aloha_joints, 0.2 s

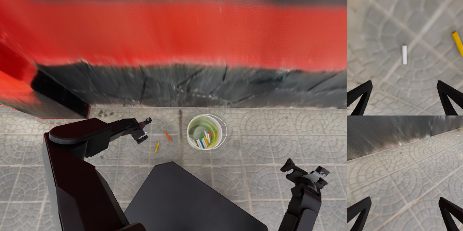R joints -7 8 -1 -85 0 1 35, 614 -279 265, 84 -10 -53, -2 -99 15, 99. L joints 16 -62 -71 63 64 -11 -31, 329 508 100, 0 -1 -100, -35 -94 1, 99. Torso joints 322. Base. Camera 301 253 950, 27 15 -95, 55 -84 2
[0.284, -1.083, -1.244, 1.105, 1.122, -0.194, -0.546, 0.99, -0.117, 0.147, -0.017, -1.486, 0.004, 0.011, 0.604, 0.99, 0.322, 0.000, 0.000, 0.000]

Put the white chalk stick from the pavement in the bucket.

[0.284, -1.083, -1.244, 1.106, 1.122, -0.194, -0.547, 0.99, -0.117, 0.147, -0.017, -1.486, 0.004, 0.011, 0.604, 0.99, 0.325, 0.000, 0.000, 0.000]
